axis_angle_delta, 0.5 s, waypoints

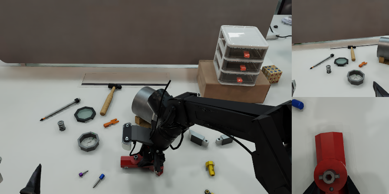R 376 15 27, 0 50 -87, 100 1 0, 32. L 244 268 181, 99 -12 3, -12 -99 -3, 88. Camera -43 1 606, 77 0 -63, 0 -100 0

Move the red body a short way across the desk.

right position: -5.0 -2.5 2.5; rotation: 0.03 -0.02 1.00 6.0; gripper: 0.0
